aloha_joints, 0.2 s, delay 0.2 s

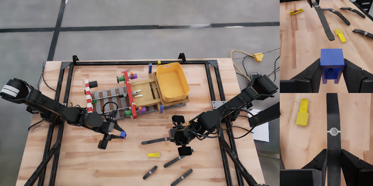R joints 28 83 47 -28 10 20, -126 -158 82, -5 48 -88, 99 10 1, 15. L joints -17 83 29 23 -2 -1, -108 88 109, -22 -84 -50, -97 26 -1, 25. Camera -315 -10 1017, 43 1 -90, -1 -100 -1
[-0.305, 1.457, 0.514, 0.398, -0.029, -0.015, 0.31, 0.485, 1.447, 0.821, -0.493, 0.181, 0.352, 0.19]

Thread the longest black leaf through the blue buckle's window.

[-0.305, 1.457, 0.514, 0.398, -0.029, -0.015, 0.00, 0.538, 1.714, 1.223, -0.712, 0.348, 0.690, 0.00]
